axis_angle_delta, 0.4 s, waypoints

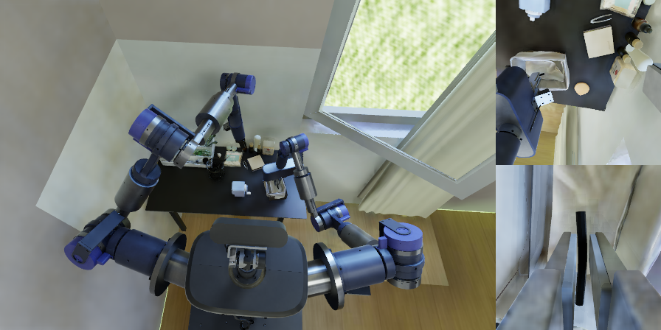R 440 -111 92, 1 1 -100, 35 -94 0, 7. L 508 66 359, 2 -14 -99, 98 22 -1, 90. Camera -174 -6 1301, 50 3 -86, 7 -100 0

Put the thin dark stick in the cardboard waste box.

right position: -0.2 0.0 -1.6; rotation: -0.58 0.31 -0.75 0.7; gripper: 0.0
left position: 3.1 -5.1 -11.3; rotation: -0.44 -0.18 0.88 6.1
